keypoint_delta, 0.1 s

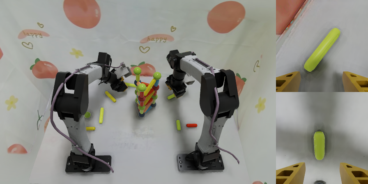R 181 765 470, 1 100 -3, 47 -3 -88, 43. L -90 777 536, 56 79 24, 41 -2 -91, 50. Camera 829, -1 85 52, 100 1 0

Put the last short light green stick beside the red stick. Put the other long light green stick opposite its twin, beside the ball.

R500495504496499508500501500 L507494505507495493508495503
